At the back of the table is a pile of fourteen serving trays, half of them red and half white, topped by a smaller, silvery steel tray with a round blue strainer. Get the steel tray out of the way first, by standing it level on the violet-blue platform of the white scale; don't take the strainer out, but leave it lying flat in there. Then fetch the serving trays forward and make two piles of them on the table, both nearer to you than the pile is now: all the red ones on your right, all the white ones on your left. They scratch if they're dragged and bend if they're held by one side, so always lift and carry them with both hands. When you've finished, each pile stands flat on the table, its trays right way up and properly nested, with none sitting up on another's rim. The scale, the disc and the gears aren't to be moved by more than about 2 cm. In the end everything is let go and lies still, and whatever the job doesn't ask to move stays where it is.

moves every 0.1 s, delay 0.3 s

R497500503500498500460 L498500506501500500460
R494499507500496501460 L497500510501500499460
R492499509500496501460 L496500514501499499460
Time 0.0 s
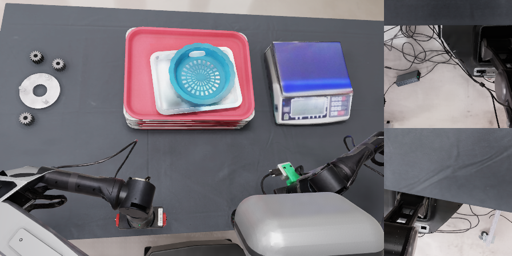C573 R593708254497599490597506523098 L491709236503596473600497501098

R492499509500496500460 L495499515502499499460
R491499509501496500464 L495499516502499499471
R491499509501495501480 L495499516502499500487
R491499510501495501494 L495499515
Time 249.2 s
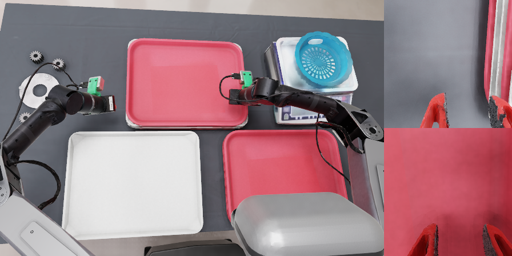C573 R569733343493596528600506502024 L460734331535590526593463503024

R503497514 L508497514500500498500
R504497514 L508497515
R505497515501500500500 L509497515500500498500
R504497514501501499500 L510497514500501498500
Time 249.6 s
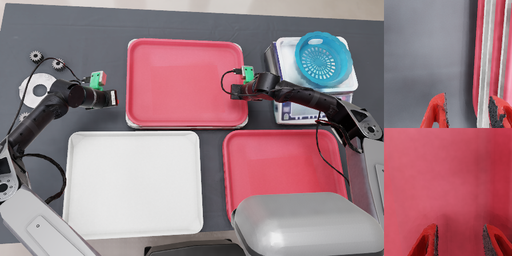C573 R572733348495595530600504503024 L463734337537589526592460503024

R501497510 L507497510
R500497510 L506497511501501499500
R501497512501499500500 L506497512501500498500
R504497514 L508497513
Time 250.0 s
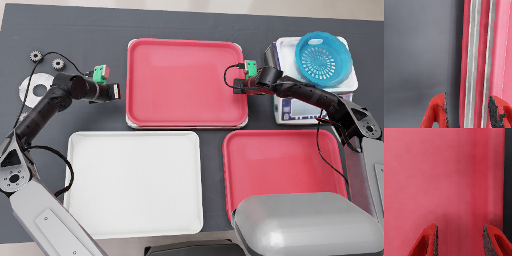C573 R574733353497595531600503502024 L465733341539588525591458503024

R503497514 L509497514500501499500
R503497514501501500500 L509497514
R502497513 L509497513500500498500
R501497511 L509497512
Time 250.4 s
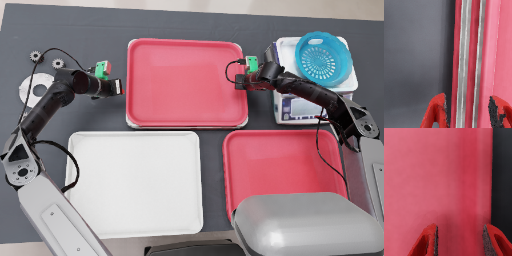C573 R576733358497595532600502503024 L466733345541587526590457503024

R500498510501500500500 L506498510
R500497510 L506498509
R499497509 L506497508500501499500
R499498508 L505498508
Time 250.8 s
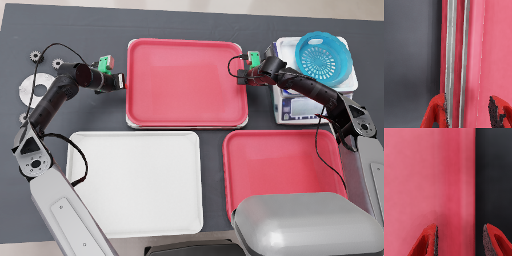C573 R579733363499595533600501501024 L469733350543587526589455503024

R499499507 L504499507
R499499506 L505500506
R498499505501500500500 L504501505
R498499504 L503501504
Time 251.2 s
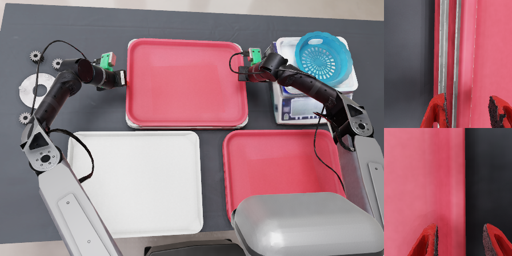C573 R580733366499594533600500501024 L470733353544586525589454503024

R497500503 L502501503
R498502502 L502502501
R497502502 L501503501
R497503501 L501503501
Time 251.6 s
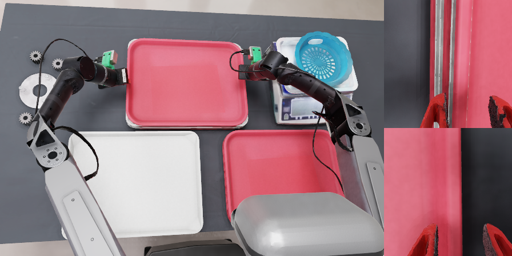C573 R580733367499594534600500501024 L471733355544586526589454503024

R497503500 L500504500
R497503500 L501503500
R498503501 L500503500
R498503501 L501503500
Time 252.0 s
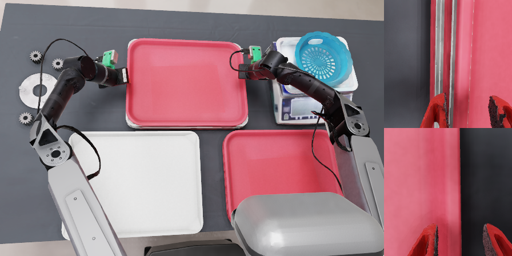C573 R580734368499594534600500501024 L471734355544586526589454503024

R498503500 L501503500
R497502500 L501503500
R497502500 L501502500
R497502500 L500502500
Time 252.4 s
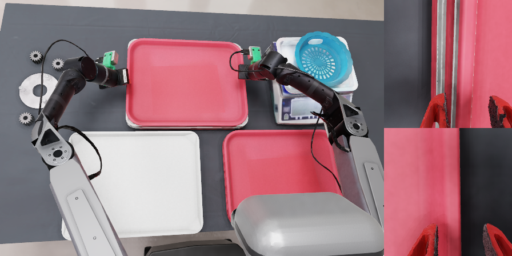C573 R580735368499594534600500501024 L472735355544586525589454503024

R498503500 L500502500
R498503500 L500502500
R498503500 L500503500
R497502500 L500502500
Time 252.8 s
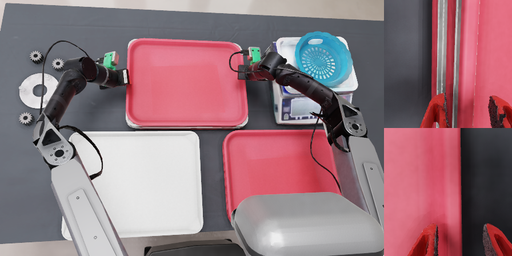C573 R580736368499594534600500501024 L472736355544586525589454503024

R497501500
R497500501
R497499501
R497500500
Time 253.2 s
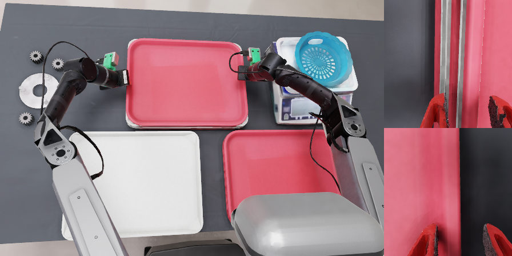C573 R581737368499594534600500501024 L472737355544586525589454503024

R498500500
hold
hold
hold
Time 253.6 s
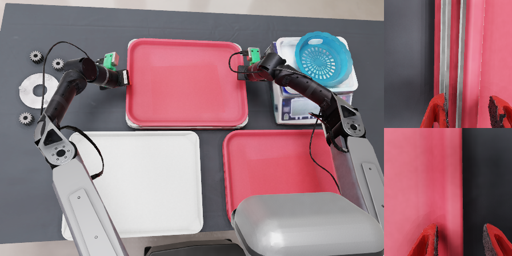C573 R580737369499594534600500501024 L472737355544586525589454502024

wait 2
R499500500500500500475 L500500500500500499476
R499500500500500500475 L500500500500500499476
R500500500500500500488 L500501500500500500488
R501500500500500500490 L499501500500500500492
R501500500500500500490 L500501500500500500492
R502500499500500500490 L500501500500500500492
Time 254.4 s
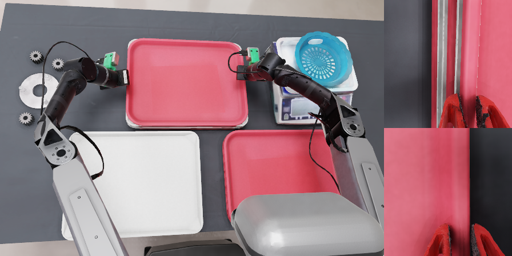C573 R579737369498594534600501502011 L472737355545586525588453502009

R501497500 L500498500
R500495500 L500496500
R499490500 L499491500
R499486500 L499487501
R500481501 L499483502
R500477504 L498478504
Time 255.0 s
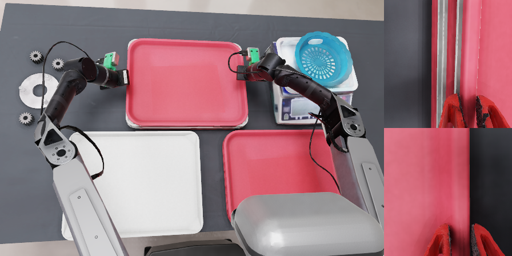C573 R580737368498594534600501502011 L472737355545586525588453502009

R500481505 L498482504
R500486506 L497488504
R500492504 L498493503
R499493503 L498494503
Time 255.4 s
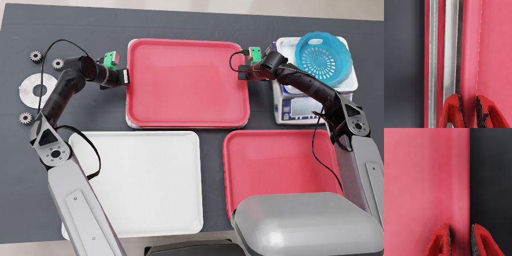C573 R580733367499594533600501502011 L472733354545586524588453503009

R500493504 L498494503
R499493503 L498494503
R499494503 L499495503
R500495502 L499496502
R500498501 L499498501
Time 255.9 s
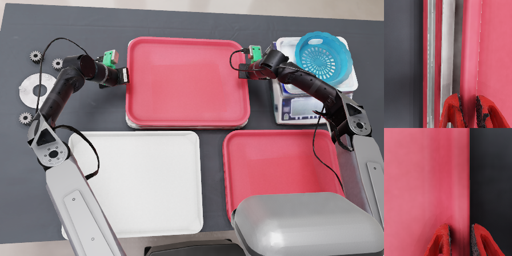C573 R580732368499594533600501502011 L472732354545586524588453503009

hold
hold
hold
R503498496 L503498495
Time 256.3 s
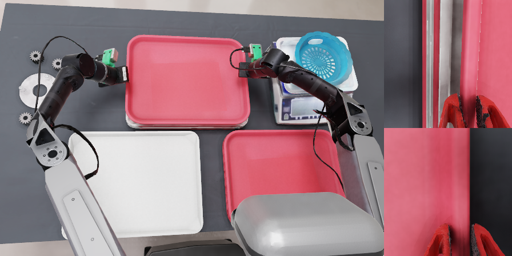C573 R579731368498594534600501502011 L472731355545586525588453502009

R506496491 L506496491
R508494489 L508494489
R511494489 L508493489
R512494490 L508493489
R511494489 L508493489
R511494489 L508493489
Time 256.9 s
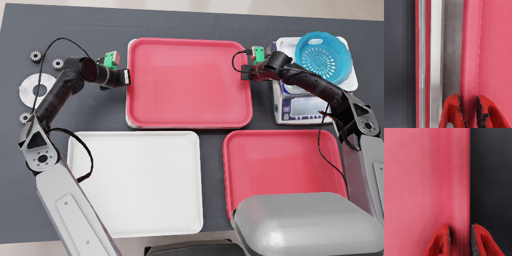C573 R582729365498594534600501502011 L474730351544586524589454503009

R511494489 L508493489
R508496494 L505495494
R508497494 L505495494
R509496492 L507494492
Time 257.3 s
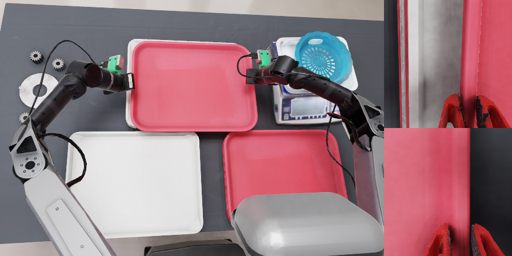C573 R585727360498594534600501502011 L478727346544586524589454503009

R510495489 L510493489
R511494489 L510493489
R511494489 L510493489
R511495490 L509493489
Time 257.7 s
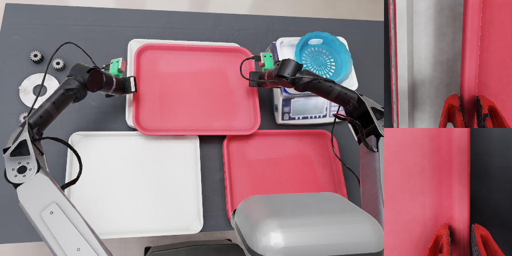C573 R587725356498594534600501502011 L480726343544586524589454503009

R511495490 L509493490
R511495489 L510493490
R508496493 L507495494
R508497494 L507495493
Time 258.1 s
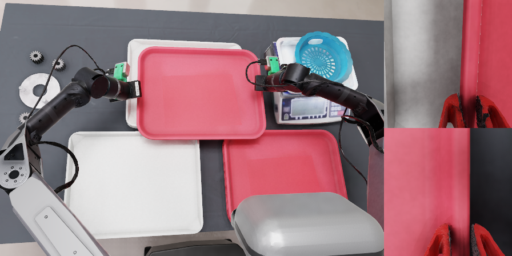C573 R590723353498594534600501502011 L483724339544586525589454503009

R509496492 L508494491
R510495489 L511493489
R511495489 L511493490
R511495489 L511493489
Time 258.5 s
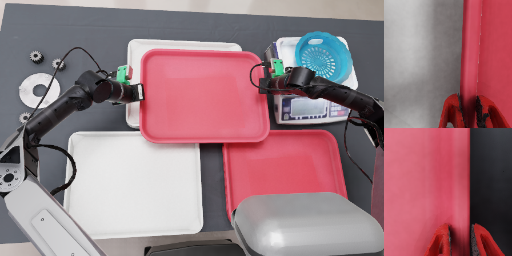C573 R593721349498594534600501503011 L486722335544586525589454503009

R511496489 L510493489
R512496489 L510493489
R511496488 L511493489
R508497492 L508495492
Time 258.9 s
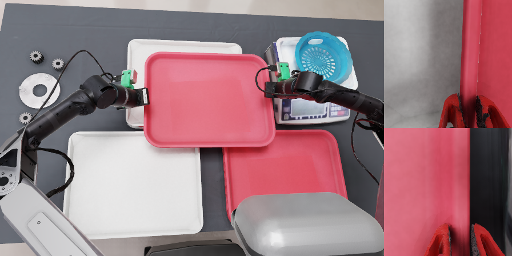C573 R597719345498594534600501503011 L489720332544586525589454503009

R508497492 L508495492
R510497491 L509494491
R511496489 L511494489
R512496489 L511494489
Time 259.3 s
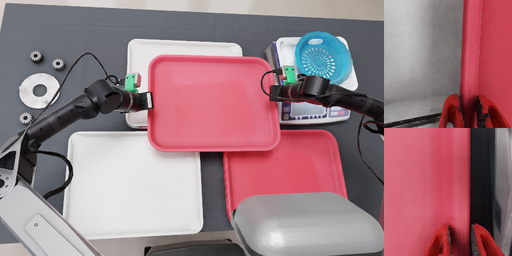C573 R600717342498594534600501503011 L492718328544586525589454503009

R511496488 L511494488
R512496488 L511493488
R512496488 L511493489
R512495488 L511493489
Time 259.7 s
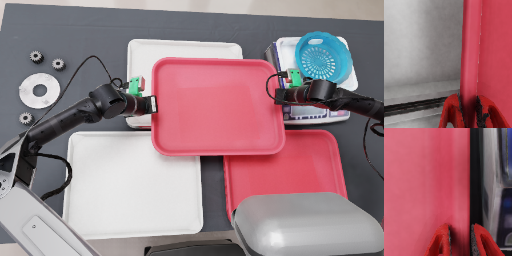C573 R603715338498594534600501503011 L496716325544586525589454503009

R508497492 L508495493
R508498493 L508496492500500499492
R510498491499500499490 L509496491
R512498488 L512495489
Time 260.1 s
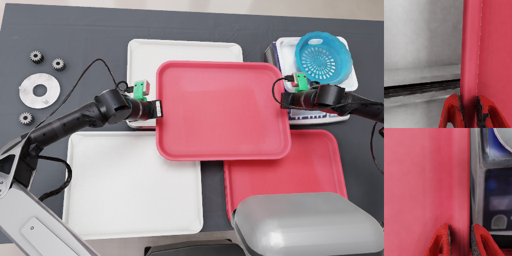C573 R607713334498594534600501503011 L499714321544586525589454503009

R512498488 L512495488
R511498489 L511494489
R512499488 L512496490
R513501488 L512497490
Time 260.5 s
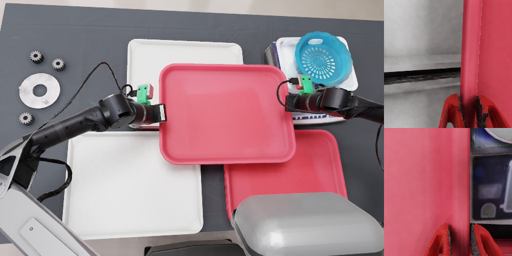C573 R610711331498594534600501503011 L503713317544586525589454503009

R513502487 L513499489
R514503487 L513499489
R514503487 L513500488
R514504487 L513500488
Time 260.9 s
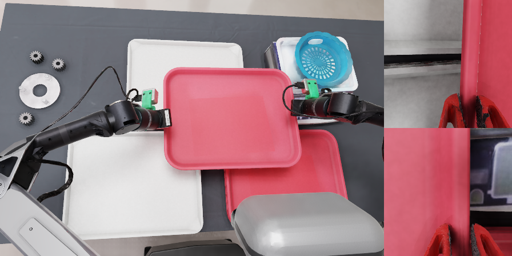C573 R613710327498594534600501503011 L506712313544586526589454503009

R514504487500500500490 L513501488
R514505486 L513501488
R511505490 L510501491
R511504491 L510501491
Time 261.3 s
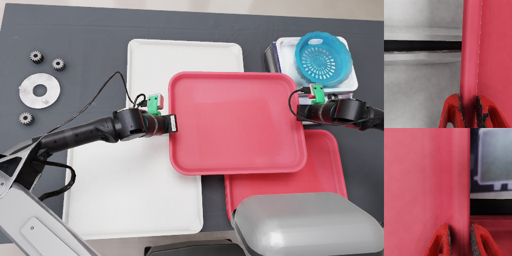C573 R617710323498594534600501503011 L510711309544586526589454503009

R512504490 L511500490500499500492
R514504487 L513500488
R515504486 L513501488
R514504487 L514501488
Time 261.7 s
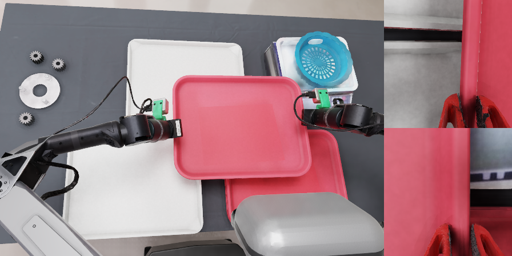C573 R621710320498594535600501503011 L513711306544586526589454503009

R514504487 L513501488
R514504487 L513501488
R514504487 L513501488
R511504490 L509501492
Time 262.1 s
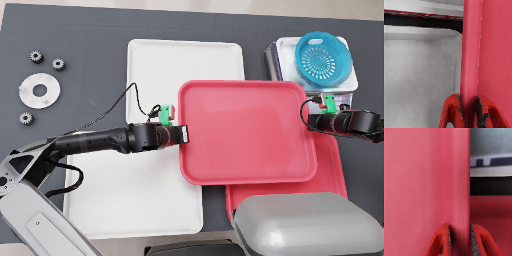C573 R626710316498594535600501503011 L518711301543586527589454504009

R511505490 L510502492
R512505489 L511502491
R514506487 L513503489
R514506487 L513503488
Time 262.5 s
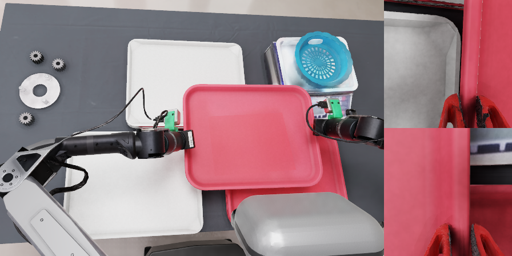C573 R629710313498594535600501503011 L522711298543586527589454504009

R514506487 L514503488
R515506486 L514503488
R515506486 L514503488
R514506486 L514503488
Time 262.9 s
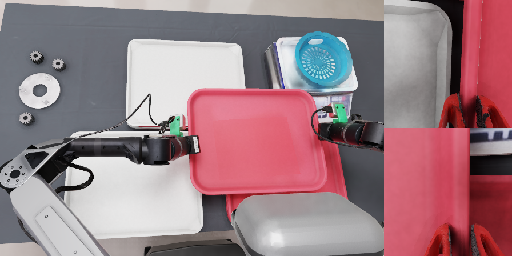C573 R633711309498594535600501503011 L525712295543586527589454504009

R511506490 L510502491
R511506490 L511502491
R513506489 L512503491
R515506487 L515504489
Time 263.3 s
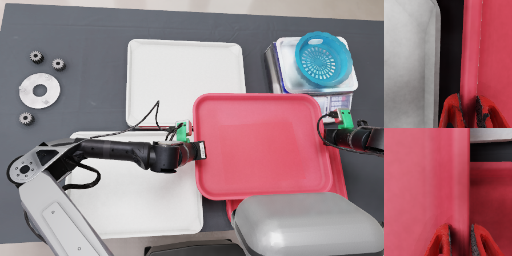C573 R637712306498594535600501503011 L530713291543586527589454504009

R515506486 L515503488
R515506486 L515503488
R514506486 L515503488
R514507487 L514503488
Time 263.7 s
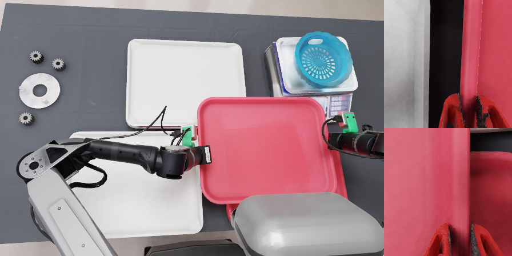C573 R641712303498594535600501503011 L534714288543586527589454504009

R514507486 L515503488
R511506489 L512502491
R512505489 L512502490
R513505489 L513503490
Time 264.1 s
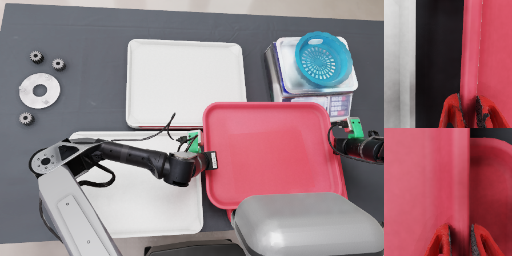C573 R646714299498594535600501503011 L539715284543586527589454504009

R515506487 L515503488
R515506486 L516503488
R515506486 L516503488
R515506487 L516503488
